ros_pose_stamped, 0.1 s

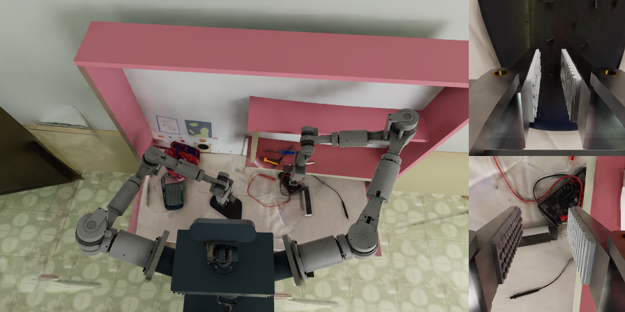R 367 -277 239, 12 -2 -99, 99 -11 12, 34. L 315 26 32, 1 0 -100, -86 51 -1, 15. Camera -163 -26 1438, 47 1 -89, 3 -100 0
right_pose: {position: {x: 0.3672, y: -0.2770, z: 0.2395}, orientation: {x: 0.742, y: 0.667, z: 0.036, w: 0.048}}
right_gripper: {position: 0.0336}
left_pose: {position: {x: 0.3146, y: 0.0260, z: 0.0324}, orientation: {x: -0.495, y: 0.869, z: -0.003, w: 0.002}}
left_gripper: {position: 0.0152}

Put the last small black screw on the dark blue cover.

right_pose: {position: {x: 0.3671, y: -0.2769, z: 0.2394}, orientation: {x: 0.743, y: 0.667, z: 0.036, w: 0.048}}
right_gripper: {position: 0.0359}
left_pose: {position: {x: 0.3136, y: 0.0274, z: 0.0605}, orientation: {x: -0.497, y: 0.868, z: -0.003, w: 0.002}}
left_gripper: {position: 0.0164}
